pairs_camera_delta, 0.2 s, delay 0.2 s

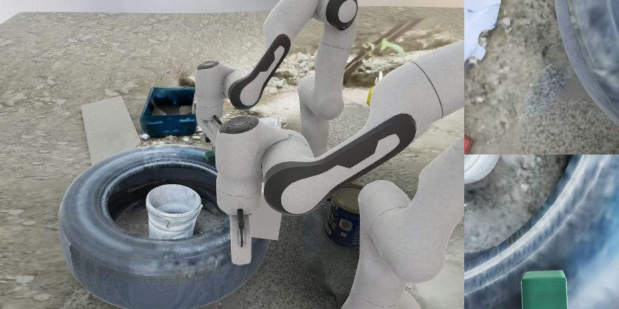R -72 -37 1293, 1 86 51, -39 -47 79, 63. L 15 189 794, 1 86 51, -3 -51 86, 78. Camera 897, 0 -85 -53

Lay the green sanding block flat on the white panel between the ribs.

R: position x=+0 y=+24 z=+19 rotation rx=+1.3 ry=-2.5 rz=-1.0 grip=+1
